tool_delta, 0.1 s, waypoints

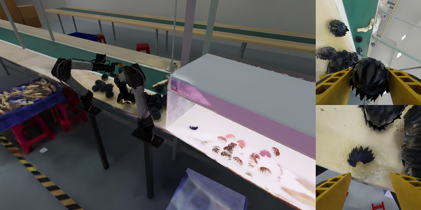R -234 791 1078, 7 98 20, 99 -5 -10, 81. L -288 608 1273, 90 33 30, 14 -85 51, 62. Camera 825, 0 60 80, 100 0 0

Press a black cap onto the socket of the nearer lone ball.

R511492496505507501501 L500500500500500500489
